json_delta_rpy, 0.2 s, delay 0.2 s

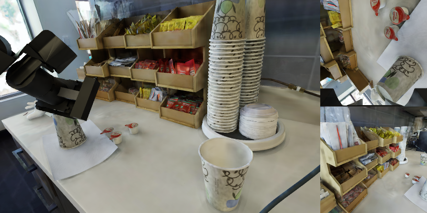R 375 34 158, 60 49 -64, -67 -14 -73, 40. Camera 206 -502 320, 67 63 -39, 66 -75 -10

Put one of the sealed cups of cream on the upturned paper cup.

{"arm": {"position": {"x": 5.7, "y": -7.0, "z": -7.3}, "rotation": {"roll": -6.9, "pitch": -3.0, "yaw": 3.0}, "grip": 0.64}}
